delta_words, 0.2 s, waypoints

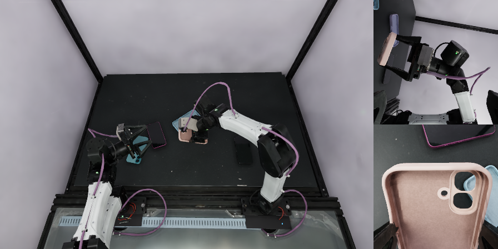R -5 833 454, -52 85 8, -5 -13 99, 76. L -181 707 378, 83 4 56, -5 -99 15, 93. Camera 940, -3 86 52, 100 3 0

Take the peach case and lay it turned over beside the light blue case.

R right 10 down 17 near 4 tipaway 4 ccw 11 tipright 10 close 6 L right 0 tipaway 0 open 1
